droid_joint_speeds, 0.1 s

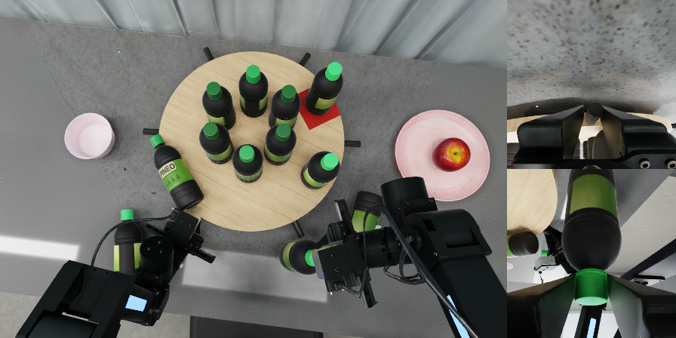R joints 5 100 70 -68 -44 -101, 266 -106 247, -18 68 -71, -97 -23 2, 29. L joints -14 130 24 60 7 13, 333 152 28, 64 -28 -71, 45 89 5, 19. Camera 314 1 853, 18 1 -98, 0 -100 -1

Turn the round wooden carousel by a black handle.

[0.00, 0.00, 0.00, 0.00, 0.00, 0.00, 0.79, 0.04, -0.01, 0.01, -0.04, 0.04, 0.05, 0.78]
